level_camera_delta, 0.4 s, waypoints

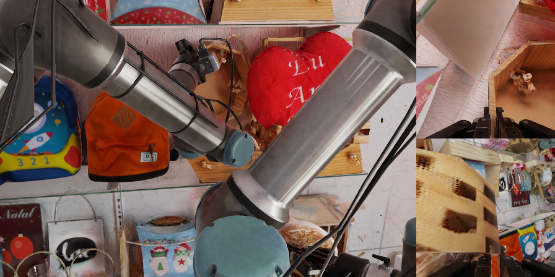R 182 485 691, -75 7 66, -66 -20 -73, 12. L -35 71 1030, 14 -26 96, 42 89 18, 10. Camera 432, 0 30 95, 100 0 0

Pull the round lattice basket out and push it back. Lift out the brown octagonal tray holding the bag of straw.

R449455436500490536489 L449492423479499482490
